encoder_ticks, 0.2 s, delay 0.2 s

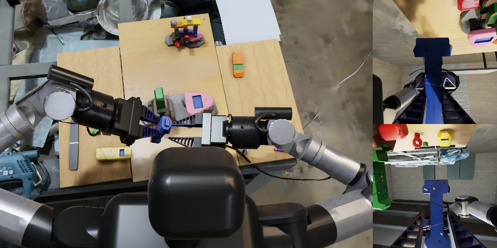R joints -32 -71 36 -130 -139 28 16, 281 21 174, 9 98 -20, -100 9 0, 37. L joints -67 89 -46 -122 142 54 -33, 282 49 199, -7 -79 -61, 100 -9 0, 22. Camera -9 -1 1063, 33 -2 -94, -2 -100 1
1686,1244,2454,573,461,2362,2226,37,1290,3063,1520,661,3665,2659,1670,22

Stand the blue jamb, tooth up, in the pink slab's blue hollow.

1606,1272,2543,573,522,2302,2280,38,1290,3063,1520,660,3664,2657,1669,12
